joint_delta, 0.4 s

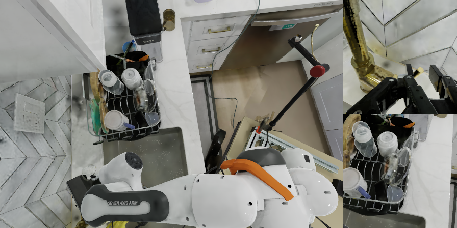R joints 17 30 16 -94 87 160 70, 696 446 365, 43 76 -49, 87 -50 0, 30. Camera 459 101 1070, 10 -19 -98, -89 -47 0

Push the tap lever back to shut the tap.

R491513498518496482499501
